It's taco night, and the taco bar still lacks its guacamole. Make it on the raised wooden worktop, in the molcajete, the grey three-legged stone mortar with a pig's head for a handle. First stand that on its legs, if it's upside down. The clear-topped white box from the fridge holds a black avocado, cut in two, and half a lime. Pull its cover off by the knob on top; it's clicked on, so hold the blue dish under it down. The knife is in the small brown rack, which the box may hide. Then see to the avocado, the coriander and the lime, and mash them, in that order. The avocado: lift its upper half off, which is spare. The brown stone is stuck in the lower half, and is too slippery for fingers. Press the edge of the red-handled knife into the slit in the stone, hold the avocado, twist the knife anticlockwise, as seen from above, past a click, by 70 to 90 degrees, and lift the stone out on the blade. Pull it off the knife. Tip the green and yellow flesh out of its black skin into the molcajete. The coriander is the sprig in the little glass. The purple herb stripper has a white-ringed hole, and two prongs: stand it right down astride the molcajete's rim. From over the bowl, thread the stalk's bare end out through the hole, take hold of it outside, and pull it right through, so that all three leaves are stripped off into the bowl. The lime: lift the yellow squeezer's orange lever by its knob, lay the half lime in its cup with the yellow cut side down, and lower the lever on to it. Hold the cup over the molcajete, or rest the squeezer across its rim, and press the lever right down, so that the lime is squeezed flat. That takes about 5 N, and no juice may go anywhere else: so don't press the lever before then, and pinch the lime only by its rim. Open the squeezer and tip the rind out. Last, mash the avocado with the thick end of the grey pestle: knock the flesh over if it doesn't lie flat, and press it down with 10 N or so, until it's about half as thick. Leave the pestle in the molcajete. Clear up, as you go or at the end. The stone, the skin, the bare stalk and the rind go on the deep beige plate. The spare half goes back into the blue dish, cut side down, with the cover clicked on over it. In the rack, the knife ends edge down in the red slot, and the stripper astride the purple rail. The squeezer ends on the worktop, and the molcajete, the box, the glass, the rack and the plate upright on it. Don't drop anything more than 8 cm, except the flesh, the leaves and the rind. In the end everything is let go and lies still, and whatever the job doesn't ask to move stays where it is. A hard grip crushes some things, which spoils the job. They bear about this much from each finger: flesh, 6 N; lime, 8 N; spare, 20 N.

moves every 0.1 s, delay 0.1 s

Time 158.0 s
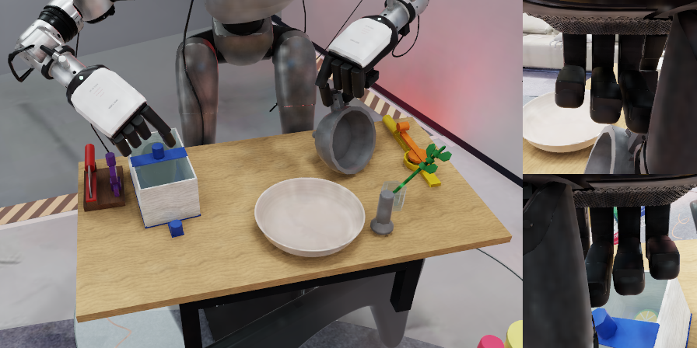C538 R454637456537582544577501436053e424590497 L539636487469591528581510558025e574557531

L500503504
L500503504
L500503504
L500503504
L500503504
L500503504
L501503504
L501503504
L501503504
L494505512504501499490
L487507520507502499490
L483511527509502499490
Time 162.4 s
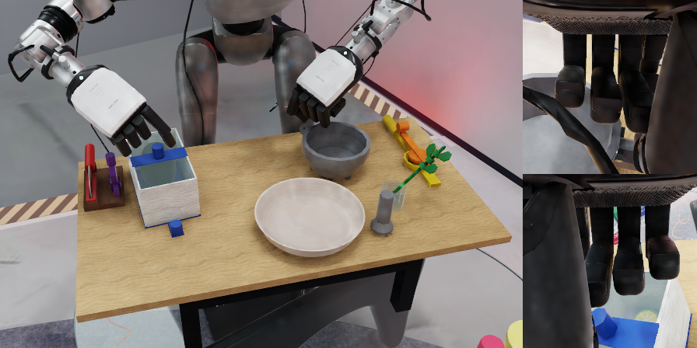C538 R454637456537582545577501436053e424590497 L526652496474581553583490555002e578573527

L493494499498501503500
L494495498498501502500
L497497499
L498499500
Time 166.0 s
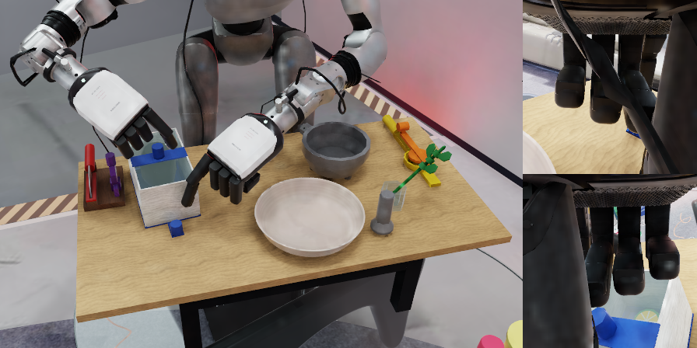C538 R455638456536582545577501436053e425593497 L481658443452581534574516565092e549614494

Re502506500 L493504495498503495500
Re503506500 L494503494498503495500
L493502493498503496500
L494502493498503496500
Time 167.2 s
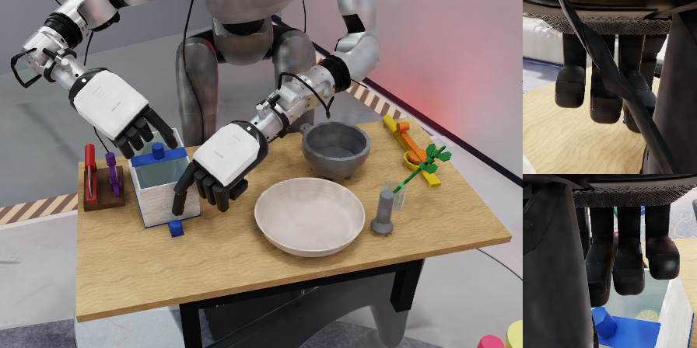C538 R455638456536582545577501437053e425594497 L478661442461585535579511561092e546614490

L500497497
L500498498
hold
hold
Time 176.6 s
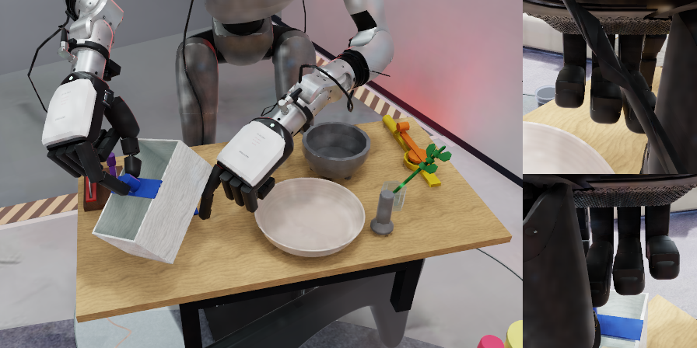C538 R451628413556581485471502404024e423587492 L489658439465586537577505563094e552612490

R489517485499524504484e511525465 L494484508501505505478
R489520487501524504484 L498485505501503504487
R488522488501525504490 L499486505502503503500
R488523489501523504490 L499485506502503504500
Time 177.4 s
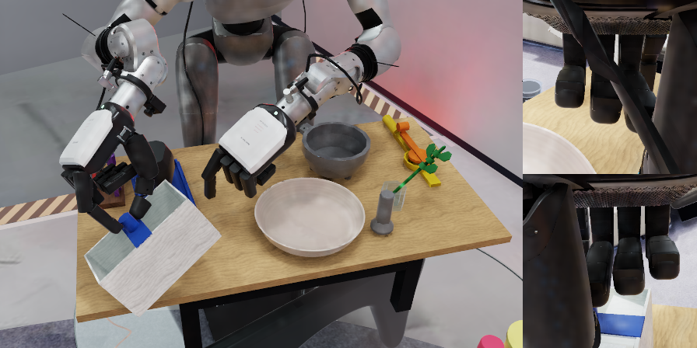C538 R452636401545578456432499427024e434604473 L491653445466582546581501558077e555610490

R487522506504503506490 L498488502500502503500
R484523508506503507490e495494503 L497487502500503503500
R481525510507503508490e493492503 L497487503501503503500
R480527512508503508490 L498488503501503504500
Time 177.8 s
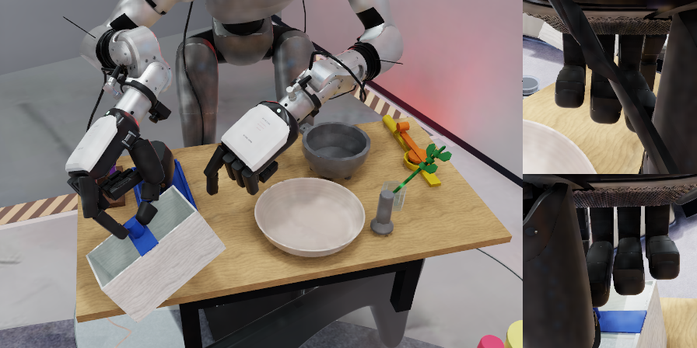C538 R454637399547575454432498427024e433603473 L492652446467581548582500557077e556610490

R481527513507503507534 L498487503501502504500
R480528514508503508534 L498486503501503504500
R479528515509503509523 L497487502500502504500
R491512506503501505507e498497500 L496489501499502504500
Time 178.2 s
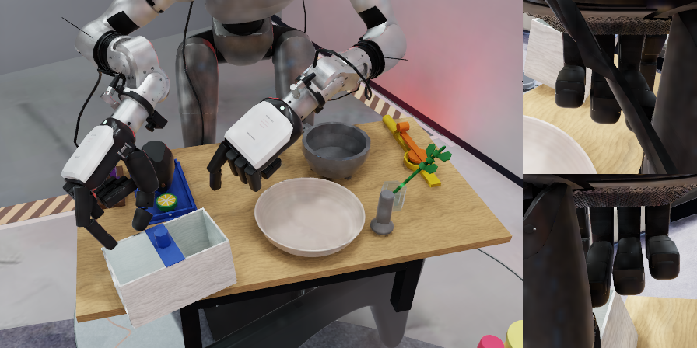C538 R449647405541583461430501429038e431601474 L493650448467579552583498555077e557609490

R497498495498500503505e498495498 L495490499498501503500
R499497495498500502505 L494492499499501503500
R499496495497500501505 L495492499499501503500
R499495495497499501505 L495493499499501503500
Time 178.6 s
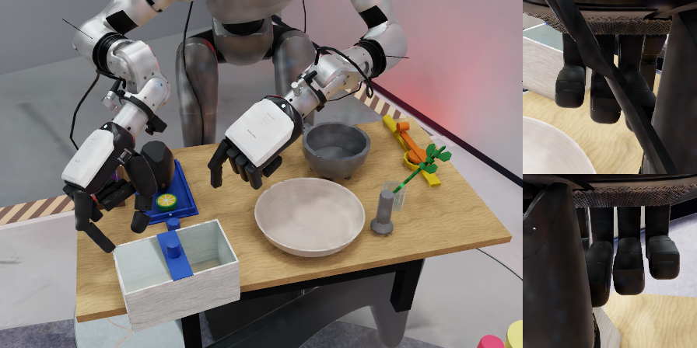C538 R448648405539583461429501429038e431601474 L493650448467579552583498555077e557609489

R499495495498499501505 L496494499499501503500
R499495495498500501505 L497495498
R498496497498500501505 L497496499
R497498498499500501505 L499499499
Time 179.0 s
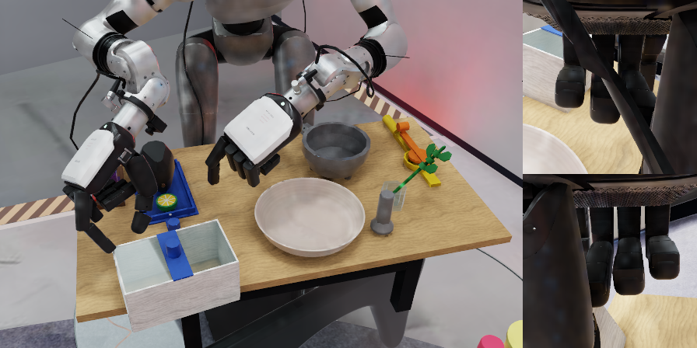C538 R448647404539583460430499429039e431601474 L492648447466579552584501554077e557609489

R499499499500500501505
R501499499500500500505
R500501501500500500505
R500503502501500500505
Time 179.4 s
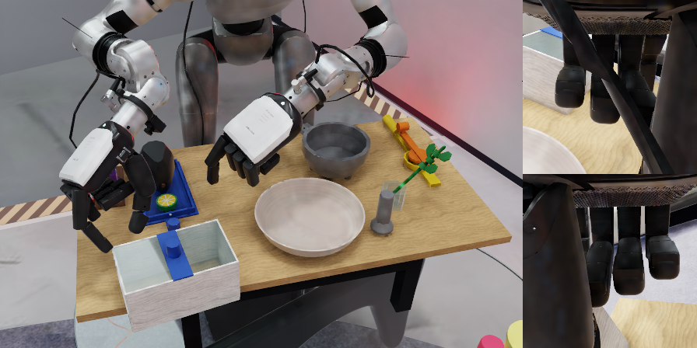C538 R448646404538583460430498429039e431600474 L492648447466579551584501554077e557609489

R501501501500500499505
R501500500500500499505
R500500500500500500505
R500499499500500500505
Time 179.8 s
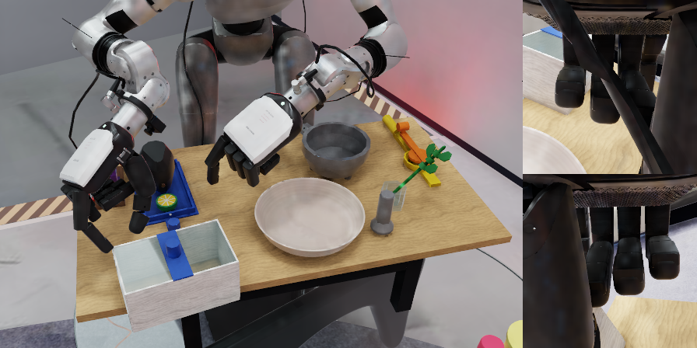C538 R448647404539583460430498429039e431600474 L492648447466579551584501554077e557609489

R500499500500500500505
R500500500500500500505
R500500500500500500505
R500500500500500500505
R499487502498498501505
R498473503497496502505
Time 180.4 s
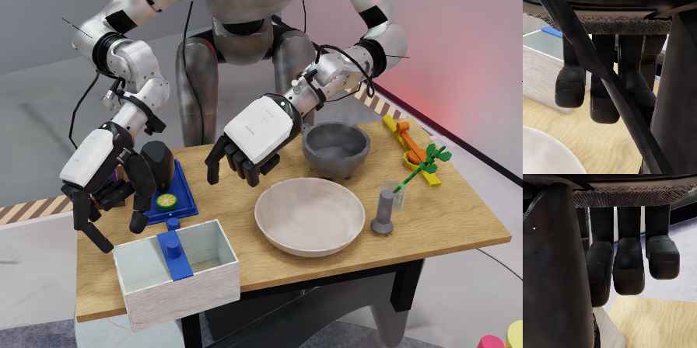C538 R448646404539583460430498428039e430599475 L492648447466579551584501554077e557609489

R496472507493489504505
R495478509490485506505e479468528
R496482513486481506534
R501479513483480504534
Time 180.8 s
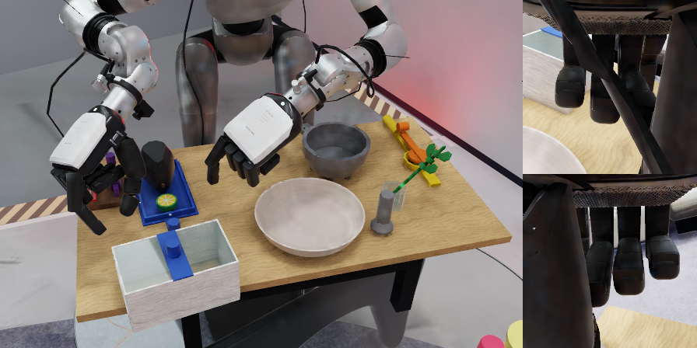C538 R444643411538585463439493421046e425592482 L492648447466579551584501554077e557609489

R504481520486483502529
R507484524488487500515
R507490531492489499509
R506494521495493499505
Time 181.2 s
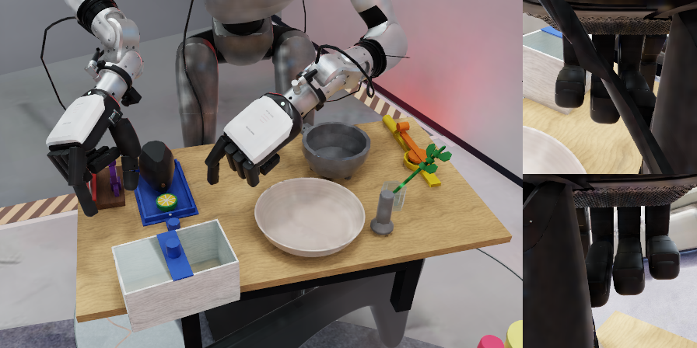C538 R442639421542581459454480413077e422581497 L492648447466578551584501554077e557609489

R507498525499496498505
R506502532501499497505
R505504543503500496500
R505503529502500497500
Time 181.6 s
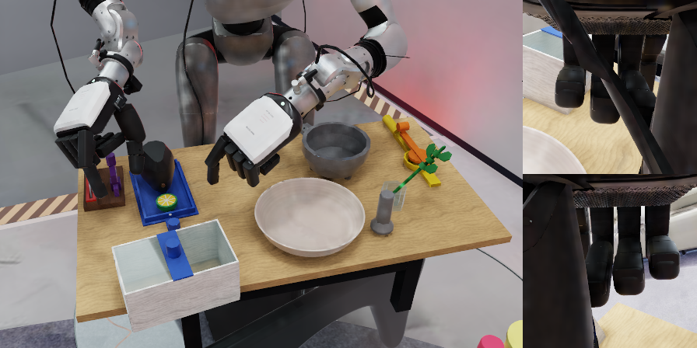C538 R444639430545580461457481412078e423576504 L492648447466578551584501554077e557609489

R506503529503502496500
R505506535504504495500
R506508544506505494500
R507509546506506493500
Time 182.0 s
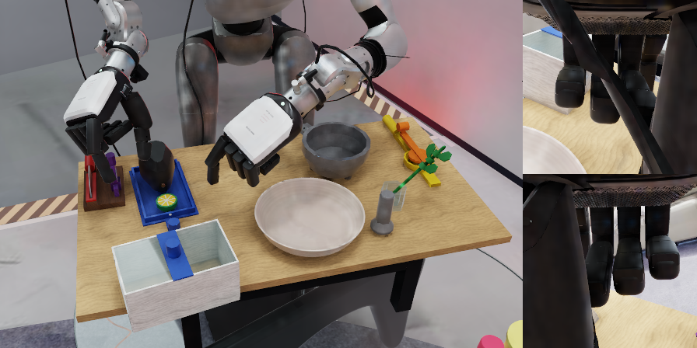C538 R445640440548579462454485412078e425572510 L492648447466578551584501554077e557609489

R508509547507507493500
R507510545508507493500
R506508534507505495500
R505508530506505495500
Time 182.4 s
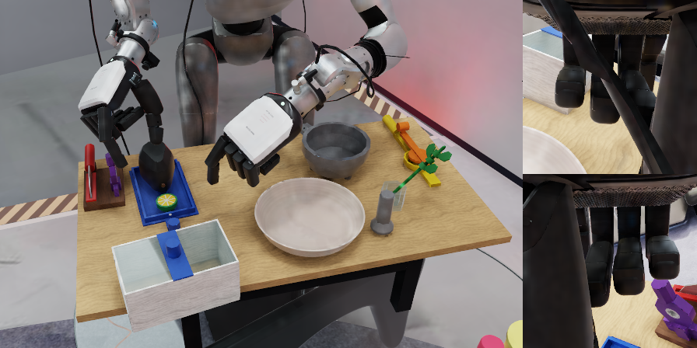C538 R448642453551578463448493415078e429568515 L492648447466578551584501554077e557609489

R504508528506506496500
R502509529507506496500
R502508526506505496500
R502507523506505497500
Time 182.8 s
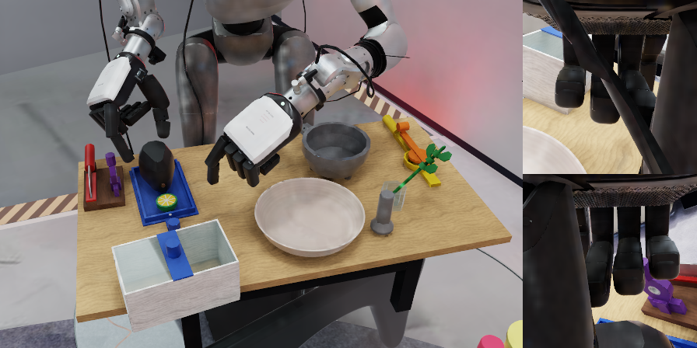C538 R449643459553577463445498417078e430566517 L492648447466578551584501554076e557609489

R501506521505504497500
R501505520505504498500
R501505519505504498500
R501505519505504498500
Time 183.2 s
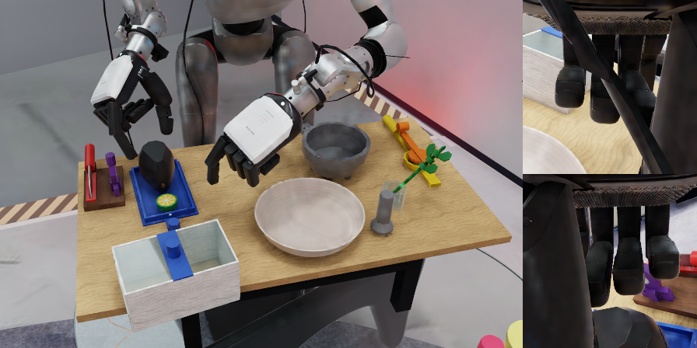C538 R450644463554576464443501418078e431566518 L492648447466578551584501554076e557609489

R501506519505504498500
R500505517505503498500
R499504514505503499500
R500503512504503499500
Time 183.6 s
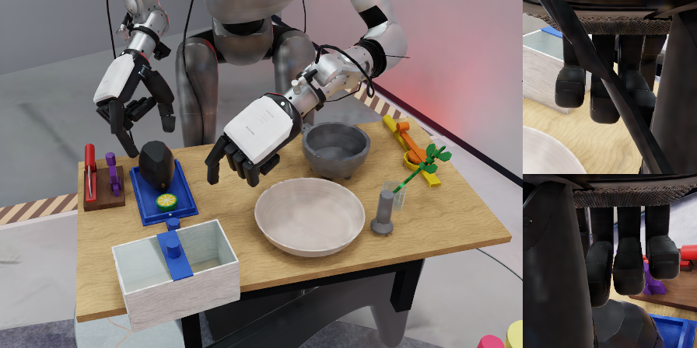C538 R450645465554576464441503419078e432566519 L492648447466578551584501554076e557609489

R500504511504503499500
R500503511504502499500
R499503510504502499500
R500502508503502499500
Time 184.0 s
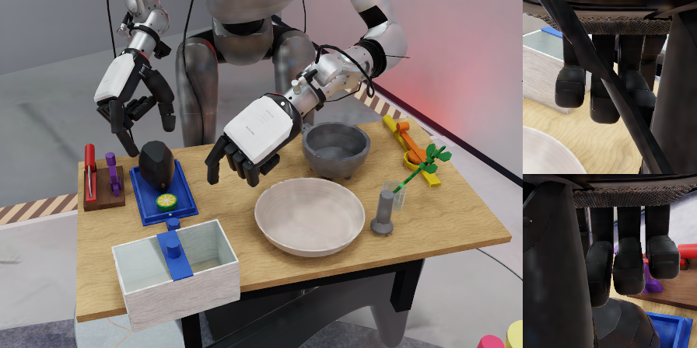C538 R450645467554576465441505420078e432565519 L492648447466578551584501554076e557609489

R500502505
R500501504
R500501502
hold
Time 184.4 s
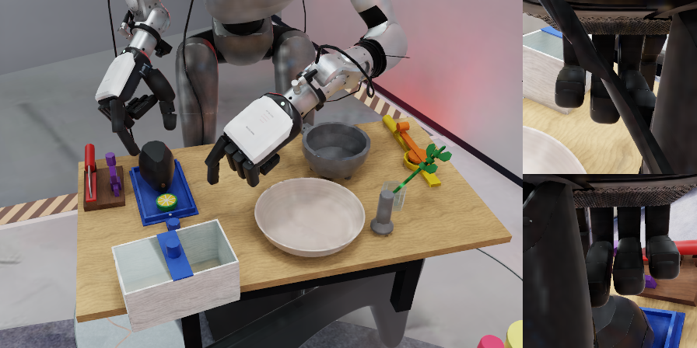C538 R450645468554576465440506420078e432565519 L492648447466578551584501554076e557609489

hold
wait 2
R499507500
R499513500
R499512501
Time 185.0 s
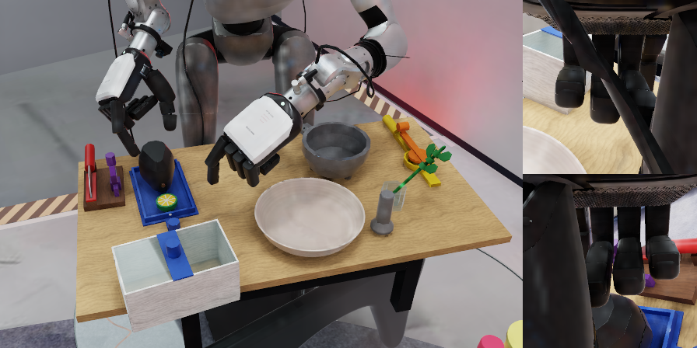C538 R450646467554576465440506420078e432566519 L492648447466578551584501554076e557609489

R499512503
R500512502
R500512502
R500508502
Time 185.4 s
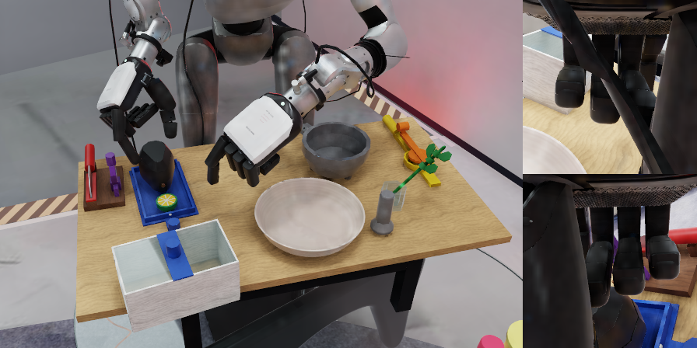C538 R450651468554576465440506421078e432570520 L492648447466578551584501554076e557609489

R499507502
R500507501
R500509501
R500508501
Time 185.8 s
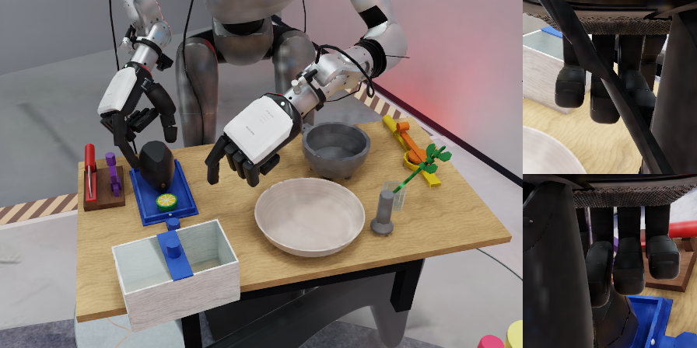C538 R450654468554577465440506421078e432573520 L492648447466578551584501554076e557609489

R500507500
R500504500500500500492
R501502500500500500492
R501500500500500500484
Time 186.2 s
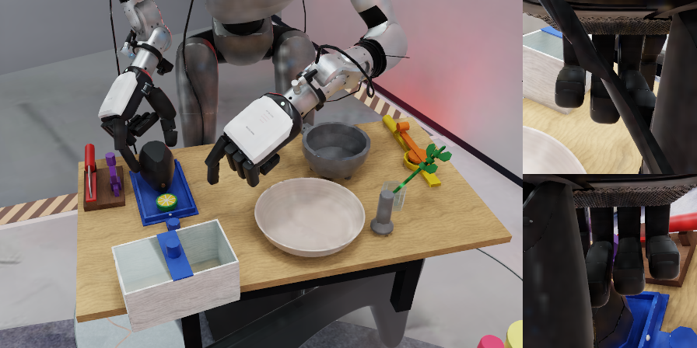C538 R449656468554577465439506421078e432575520 L492648447466578551584501554076e557609489

R501500500500499500484
R501499499500499500484
R501499499500499500489
R501500499500500500493
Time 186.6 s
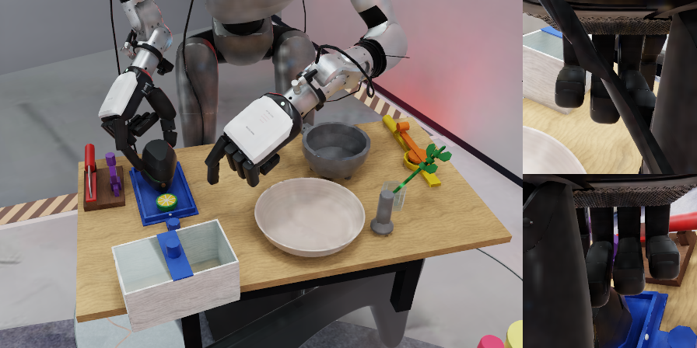C538 R449656468554577465439507421064e432575521 L492648447466578551584501554076e557609489

R501500500500500500493
R501499500500500500493
R501500499
hold
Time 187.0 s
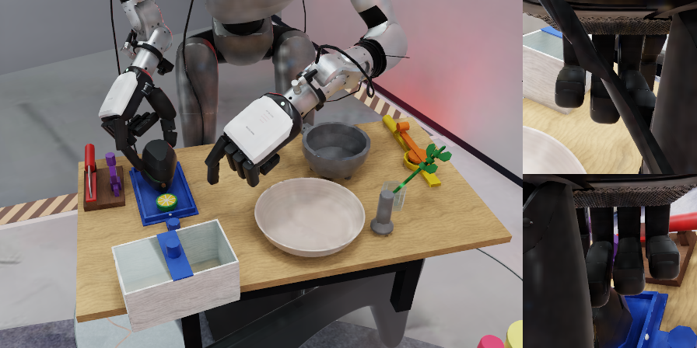C538 R449656468554577465439507421064e432575521 L492648447466578551584501554076e557609489

hold
hold
R500491500 L489503509502505500500
R500483499 L478507518504511501500
R500482498 L478508519504511501500
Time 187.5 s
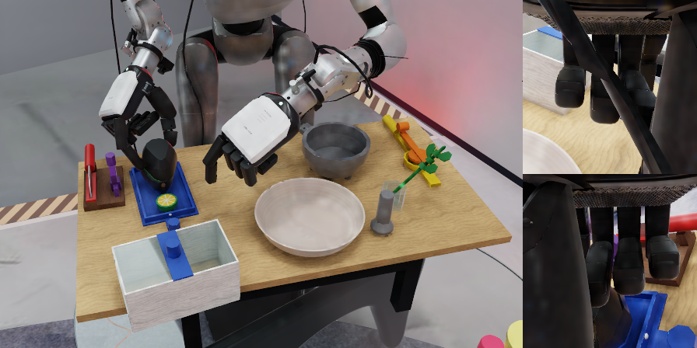C538 R449654470553578467439508421064e432573520 L488648449467578554586502550076e555609488

R495481491 L476510518504509500500
R488481488 L469508515503507500500
R486480487 L465507512503507500500
R484480485497501499490 L466509509502506499500
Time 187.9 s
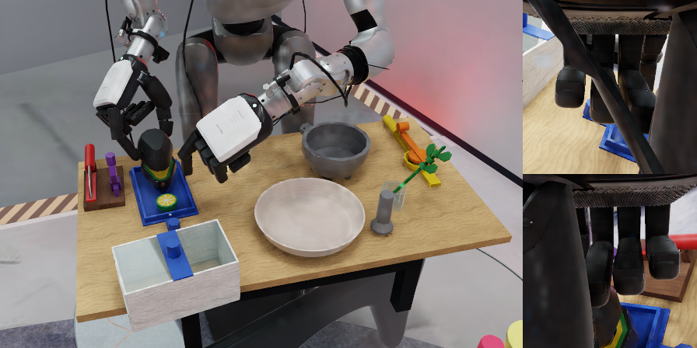C538 R447649468553578467440508421064e431567519 L479650454471575560591502542076e550610485

R482480484497501499490 L467509508502505499500
R482481483497501500490 L468508508502504499500
R487486486497501500490 L480507505501503498500
R489488488497501500490 L484507504
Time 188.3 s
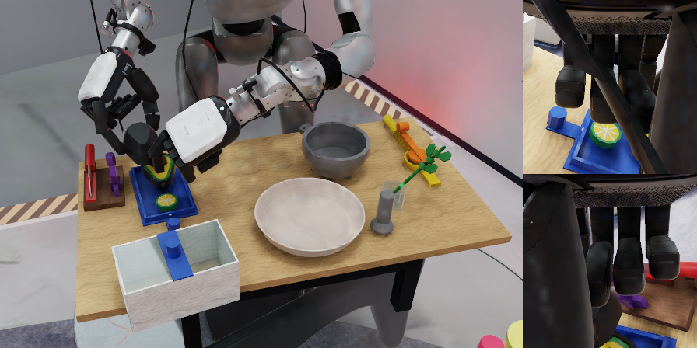C538 R442644465554578468440508420064e430560515 L468651456474573563593501536076e541610481

R490489489 L484505504501502499500
R489489490 L482503504
R493489489 L484503505501503500500
R495490489497500499490 L487502505
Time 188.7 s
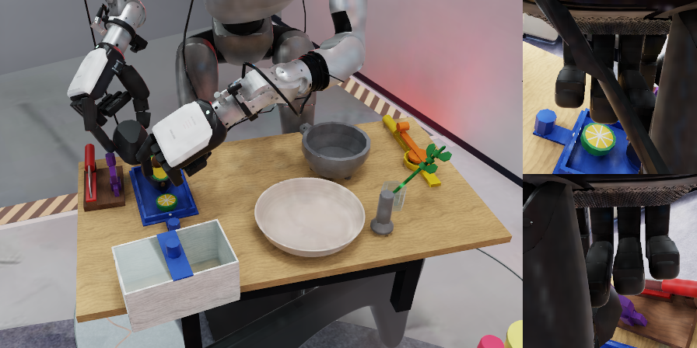C538 R438641464553579467439508421064e430557513 L462653456476573564593499536076e536609479

R497491490497500499490 L487501506500503500500
R497492490497500498490 L488500507500503501500
R498491490497500498490 L487500507500504501500
R499491490496500498490 L487499507500504501500
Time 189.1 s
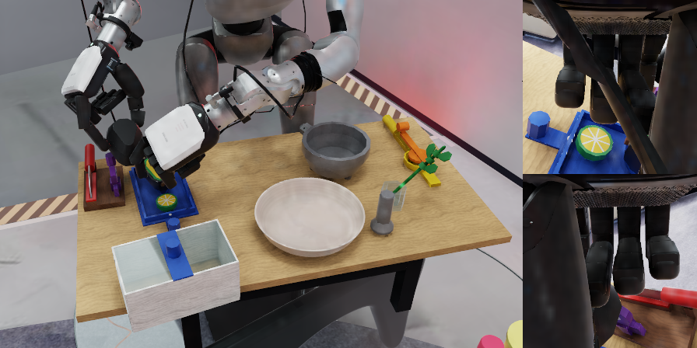C538 R436640463552579468439508421064e430555512 L460654455476573564593499536076e533609478

R499492490496500499490 L487499508500504501500
R501493491497500498490 L490498508500503501500
R502493491497499498490 L492497508499503502500
R503494492496499498490 L493496508499503502500
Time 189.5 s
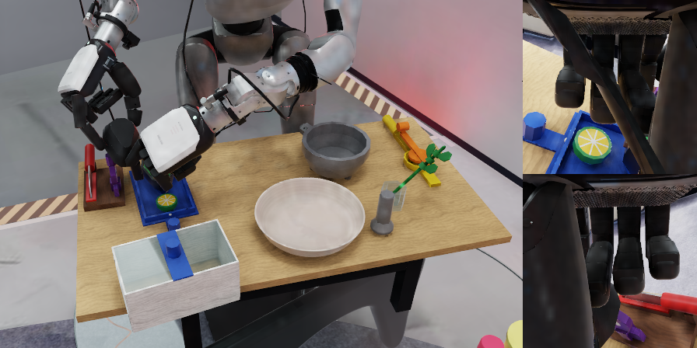C538 R435639462552579468439508422064e430554511 L459654455477573565594498535076e531608478

R503494492496500498490 L493496508499503502500
R503495492496500498490 L493496508499504501500
R504494492496499498490 L493496508500504502500
R504495492497499498490 L494496508500503502500
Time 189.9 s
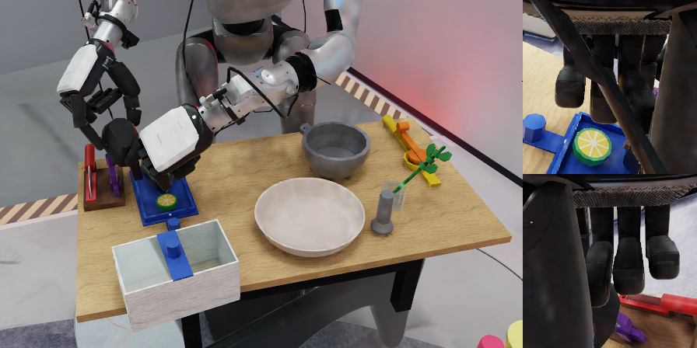C538 R435639462552579467439508421064e430554511 L458654455477573564593498536076e531608478

R504495493497499498490 L495496508500503502500
R503496494497500499490 L495496507500503501500
R504496494497500499490 L496497507500503501500
R504496494 L496497507500503501500
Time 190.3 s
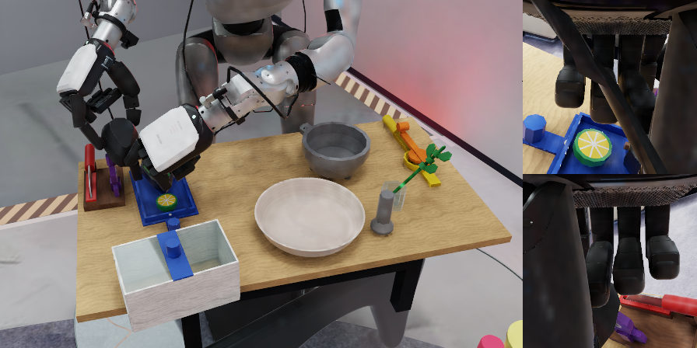C538 R435639462552579467439508421064e430554511 L458654455477573564593498536076e531608478

R504497494 L496497507500503501500
R503497495 L496497507500503501500
R503497495 L495497507501503501500
R503497495 L495497508501503501500
R503496495 L496497508501503501500
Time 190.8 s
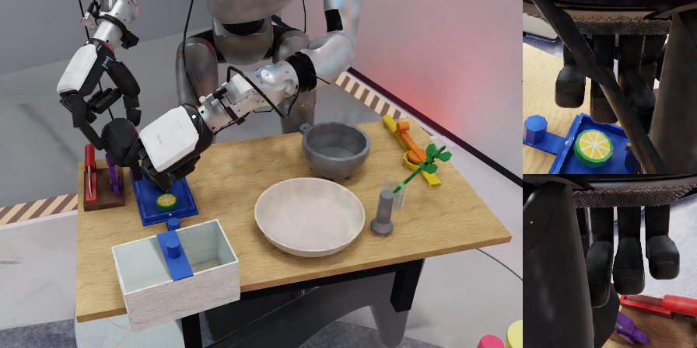C538 R435639462552579467439508422064e430554511 L458654455477574564593498536076e531608478

R504497495 L496497508501503501500
R504497495 L496497508501503501500
R504497495 L496497508501503501500
R504497495 L496497508501503502500
R498496502 L496497508501503502500
R495495507 L496497508501503501500
R493495509 L496497507501503501500
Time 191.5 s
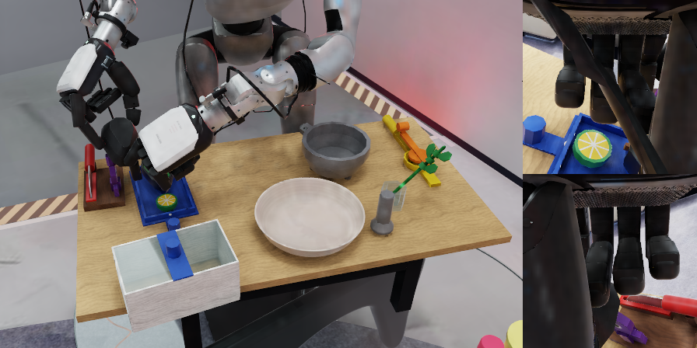C538 R435639462552578466439507421064e430554512 L458654455477573564594499535076e531608478

R495497506 L498499505
R495498506 L500500502
R494498507
R493498508
